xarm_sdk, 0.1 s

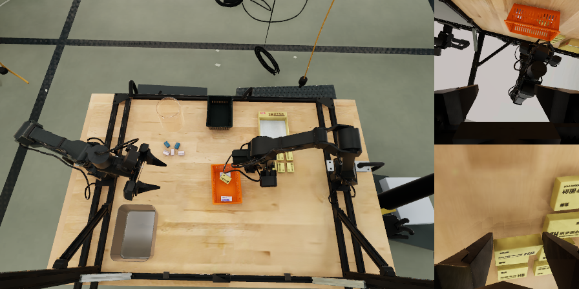R 44 -186 33, 14 -32 -94, 99 3 14, 40. L -57 211 201, -15 -97 -21, 96 -10 -25, 80. Camera -295 25 1009, 40 0 -92, 2 -100 0
right.set_servo_cartesian([44.0, -186.3, 33.4, 171.7, 18.6, 89.0])
right.set_gripper_position(430)
left.set_servo_cartesian([-56.9, 211.1, 200.5, -129.0, 71.0, 133.6])
left.set_gripper_position(850)

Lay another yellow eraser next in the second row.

right.set_servo_cartesian([44.1, -186.3, 28.6, 171.9, 18.6, 89.1])
right.set_gripper_position(0)
left.set_servo_cartesian([-57.2, 211.1, 200.6, -129.0, 71.0, 133.6])
